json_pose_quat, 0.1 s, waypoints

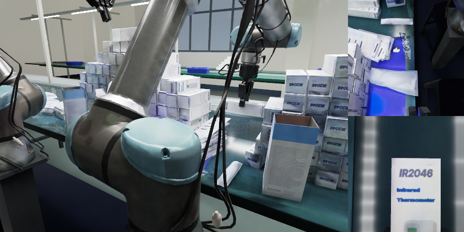R 718 -218 121, -1 6 -100, 100 0 -1, 48. L 259 94 443, 0 -34 -94, -100 0 0, 6. Camera -245 -486 347, 80 53 -29, 55 -84 0
{"right": {"position": [0.718, -0.218, 0.121], "rotation": [0.023, -0.706, -0.707, -0.016], "gripper": 0.048}, "left": {"position": [0.259, 0.094, 0.443], "rotation": [0.122, 0.696, -0.697, 0.123], "gripper": 0.006}}

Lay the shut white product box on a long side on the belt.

{"right": {"position": [0.739, -0.176, 0.052], "rotation": [0.001, -0.709, -0.705, 0.002], "gripper": 0.047}, "left": {"position": [0.260, 0.094, 0.444], "rotation": [0.127, 0.695, -0.696, 0.128]}}
